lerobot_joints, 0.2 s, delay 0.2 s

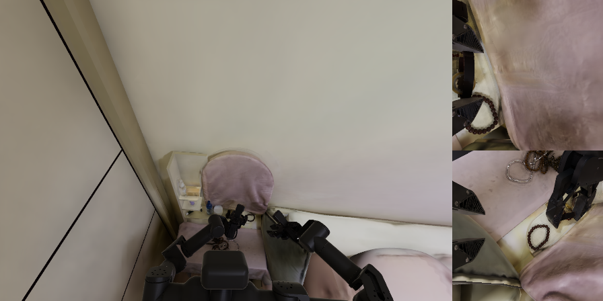R joints -36 -92 40 -130 -70 50 18, 395 -280 210, 32 39 -87, 79 -62 1, 33. L joints -35 9 -50 -99 69 53 58, 508 -100 134, 68 -27 -68, -37 -93 0, 62. Camera -56 3 1339, 69 3 -72, 8 -100 4
{"right_j1.pos": -35.8, "right_j2.pos": -91.8, "right_j3.pos": 39.5, "right_j4.pos": -130.4, "right_j5.pos": -70.3, "right_j6.pos": 50.4, "right_j7.pos": 18.1, "right_grip.pos": 30, "left_j1.pos": -34.8, "left_j2.pos": 8.7, "left_j3.pos": -49.8, "left_j4.pos": -99.0, "left_j5.pos": 68.5, "left_j6.pos": 53.2, "left_j7.pos": 58.0, "left_grip.pos": 58}

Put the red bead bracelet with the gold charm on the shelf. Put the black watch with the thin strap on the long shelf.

{"right_j1.pos": -35.8, "right_j2.pos": -91.8, "right_j3.pos": 39.5, "right_j4.pos": -130.4, "right_j5.pos": -70.3, "right_j6.pos": 50.4, "right_j7.pos": 18.1, "right_grip.pos": 31, "left_j1.pos": -38.2, "left_j2.pos": 10.0, "left_j3.pos": -54.4, "left_j4.pos": -96.1, "left_j5.pos": 71.2, "left_j6.pos": 48.6, "left_j7.pos": 57.6, "left_grip.pos": 48}
